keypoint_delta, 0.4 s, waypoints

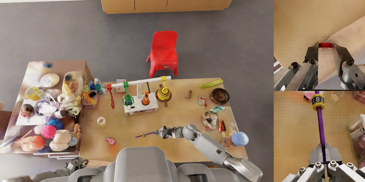R 119 1264 291, -75 65 14, -18 -40 90, 8. L -418 1435 99, 29 87 40, 81 0 -59, 21. Camera 1451, -1 89 46, 100 1 0

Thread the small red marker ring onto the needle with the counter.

R459483512505503497504509483 L514460503491500502525502478
